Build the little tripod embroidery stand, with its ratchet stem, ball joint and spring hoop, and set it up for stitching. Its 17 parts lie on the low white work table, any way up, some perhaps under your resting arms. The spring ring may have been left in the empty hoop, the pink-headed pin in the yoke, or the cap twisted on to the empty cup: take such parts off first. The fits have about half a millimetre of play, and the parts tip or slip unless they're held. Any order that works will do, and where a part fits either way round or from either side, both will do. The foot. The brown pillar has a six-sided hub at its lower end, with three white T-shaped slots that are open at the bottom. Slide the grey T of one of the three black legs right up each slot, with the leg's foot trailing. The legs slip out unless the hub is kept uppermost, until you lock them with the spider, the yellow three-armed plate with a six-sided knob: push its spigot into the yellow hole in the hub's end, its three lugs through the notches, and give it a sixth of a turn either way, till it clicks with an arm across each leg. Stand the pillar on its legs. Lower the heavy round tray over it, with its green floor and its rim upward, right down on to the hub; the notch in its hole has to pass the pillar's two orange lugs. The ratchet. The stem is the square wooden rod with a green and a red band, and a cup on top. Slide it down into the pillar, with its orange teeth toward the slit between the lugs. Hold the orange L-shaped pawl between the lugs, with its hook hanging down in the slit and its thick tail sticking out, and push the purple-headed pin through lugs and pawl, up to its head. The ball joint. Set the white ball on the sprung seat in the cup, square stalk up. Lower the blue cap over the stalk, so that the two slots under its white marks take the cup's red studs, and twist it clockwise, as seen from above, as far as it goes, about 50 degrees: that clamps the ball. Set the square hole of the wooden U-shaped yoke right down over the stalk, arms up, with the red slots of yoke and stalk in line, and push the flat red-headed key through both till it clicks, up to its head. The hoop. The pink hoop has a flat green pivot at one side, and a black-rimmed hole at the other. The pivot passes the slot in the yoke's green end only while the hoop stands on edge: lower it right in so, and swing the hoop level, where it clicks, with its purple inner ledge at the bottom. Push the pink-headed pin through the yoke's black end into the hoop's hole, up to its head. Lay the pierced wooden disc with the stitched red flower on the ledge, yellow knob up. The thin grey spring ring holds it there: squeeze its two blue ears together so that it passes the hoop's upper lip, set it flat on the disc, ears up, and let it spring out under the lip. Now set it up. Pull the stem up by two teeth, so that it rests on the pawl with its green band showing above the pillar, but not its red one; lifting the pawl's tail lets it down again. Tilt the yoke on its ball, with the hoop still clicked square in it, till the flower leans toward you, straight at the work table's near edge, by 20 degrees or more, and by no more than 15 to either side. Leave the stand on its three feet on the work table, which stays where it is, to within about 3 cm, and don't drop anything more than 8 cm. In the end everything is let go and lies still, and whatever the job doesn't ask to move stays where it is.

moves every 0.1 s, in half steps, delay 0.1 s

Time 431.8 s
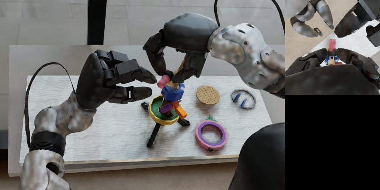C551 R526623362485596475414500551018e586605338 L517624355597506522507400494026e476643311

hold
hold
L510500503
L518500504
L524500504
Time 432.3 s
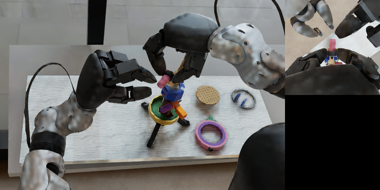C551 R526623362485596475414500551018e586605338 L517624356597506522507400495027e477644311

L518500502
L516500501502500500500
L518500502
L516498501
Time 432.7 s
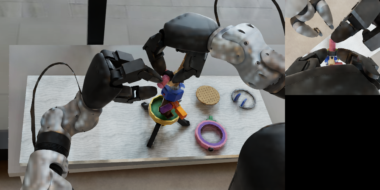C551 R526623362485596475414500551018e586605338 L520625357597506523508400495027e477644311

L512496501
L512496501
L512496499
L512498499
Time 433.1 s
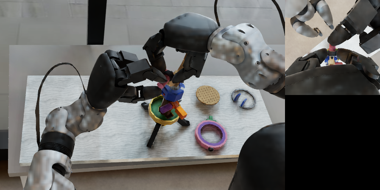C551 R526623362485596475414500551018e586605338 L522625357597506523507400495027e478645311

L510496499
L506498499
L504496498502502500472
L504496498504502498472
